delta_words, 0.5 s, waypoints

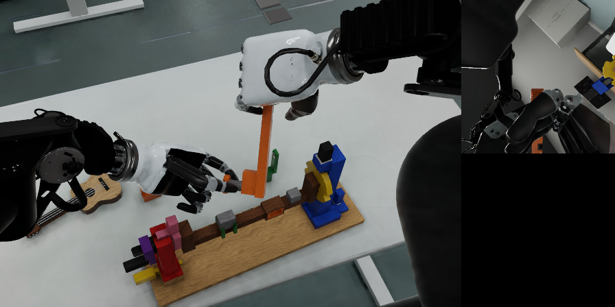R 57 492 412, 1 100 -4, -98 2 22, 30, tips -46 123 179, -51 175 197, -52 124 145, -72 130 134, -91 136 124. L 8 591 365, 98 -8 -20, 20 68 70, 13, tips 52 117 185, 55 168 195, 55 125 144, 76 130 135, 96 133 126. Camera 858, 0 82 58, 100 0 0

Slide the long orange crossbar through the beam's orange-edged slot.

R right 21 up 13 away 10 tipnear 4 cw 5 tipleft 8 open 6t500501500 L right 0 tipaway 0 close 13i500500500
